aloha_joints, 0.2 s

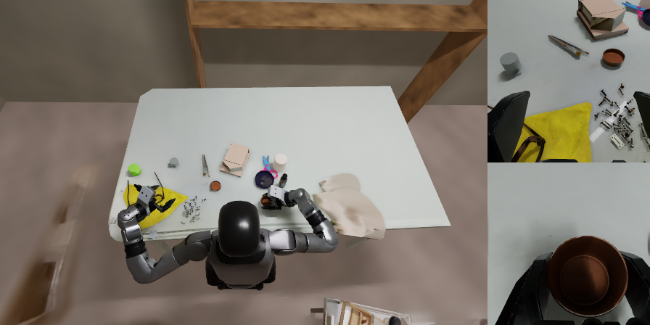R joints -13 -65 4 -29 36 34 59, 210 -105 24, 12 77 -63, 99 -16 -1, 49. L joints 39 65 72 -13 -56 35 -68, 198 289 137, 72 -55 -42, -62 -78 -3, 81. Camera -199 9 1042, 51 -2 -86, -1 -100 2
[0.675, 1.134, 1.264, -0.235, -0.985, 0.611, -1.193, 1.00, -0.221, -1.138, 0.074, -0.511, 0.635, 0.596, 1.037, 0.60]

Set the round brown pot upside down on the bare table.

[0.675, 1.134, 1.264, -0.235, -0.985, 0.611, -1.193, 1.00, -0.227, -1.137, 0.075, -0.504, 0.638, 0.591, 1.044, 0.43]
